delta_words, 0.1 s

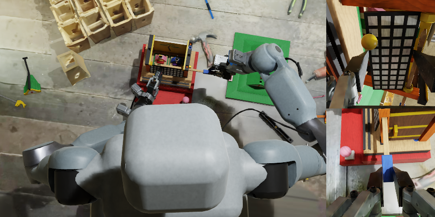R 187 1355 381, -52 85 9, 16 -1 99, 14. L -8 1400 390, 39 29 87, 4 -95 30, 58. Camera 1544, 0 99 17, 100 0 0

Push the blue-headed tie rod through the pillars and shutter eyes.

R left 4 up 1 away 1 tipaway 0 close 14 L close 41
